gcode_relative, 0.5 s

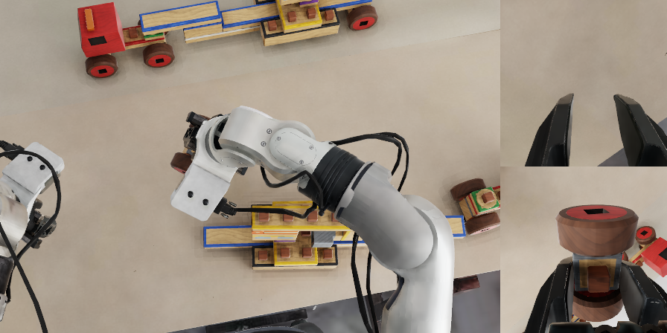R 350 52 183, 33 30 -90, 42 80 42, 31. L 288 282 123, 13 -11 -99, -65 -76 0, 30. Camera 70 17 929, 31 -3 -95, -10 -100 0

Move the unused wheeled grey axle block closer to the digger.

T1 G91 G1 X-47.8 Y46.6 Z-2.5 A1.5 B1.3 C13.5 S0.0
T2 G91 G1 X0.0 Y0.0 Z0.0 A0.0 B0.0 C0.0 S29.3
